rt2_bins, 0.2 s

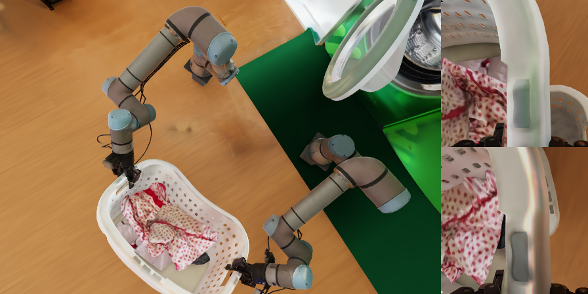R -776 -266 527, -52 55 -65, -39 -83 -39, 39. L -737 283 525, -61 -40 -68, -22 91 -34, 39. Camera -602 61 1700, 18 0 -98, 58 -81 10

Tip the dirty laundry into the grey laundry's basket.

0 87 143 125 129 145 129 255 84 143 126 129 145 129 254
